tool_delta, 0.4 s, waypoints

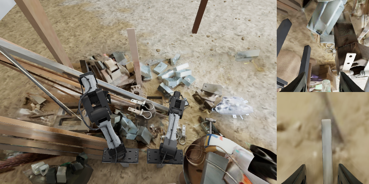R 358 1279 656, 43 89 16, 28 4 -96, 39. L -216 845 460, 35 92 -15, 39 0 92, 40. Camera 1298, -2 83 55, 100 2 0

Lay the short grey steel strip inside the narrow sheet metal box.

R496508503498497497501 L500500500500500500500
